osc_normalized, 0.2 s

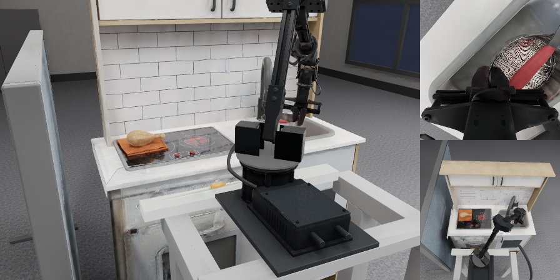R 282 -253 106, 5 6 -100, 65 76 8, 5. Camera -466 283 391, 87 -34 -36, -36 -93 0

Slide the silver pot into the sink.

[0.117, -0.131, -0.001, 0.004, -0.005, 0.094, 1.00]
